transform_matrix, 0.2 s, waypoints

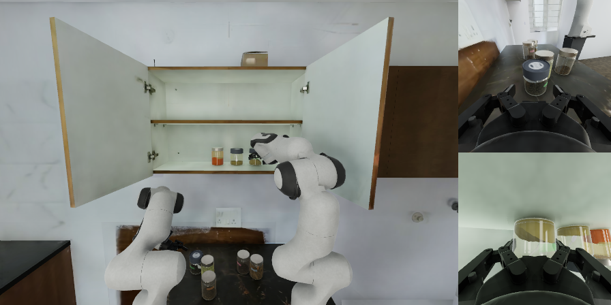R 646 -196 713, 83 37 -42, -40 92 2, 81. L 525 279 103, -16 -89 -42, -98 20 -5, 85. Camera -577 21 919, 99 -3 -14, -3 -100 0
right matrix: -0.393 -0.397 0.829 0.646 -0.155 0.918 0.366 -0.196 -0.906 0.015 -0.422 0.713; gripper: 0.081
left matrix: -0.132 -0.978 -0.164 0.525 -0.400 0.204 -0.894 0.279 0.907 -0.053 -0.418 0.103; gripper: 0.085

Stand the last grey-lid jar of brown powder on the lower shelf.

right matrix: -0.393 -0.392 0.832 0.645 -0.160 0.920 0.358 -0.200 -0.906 0.008 -0.424 0.715; gripper: 0.051
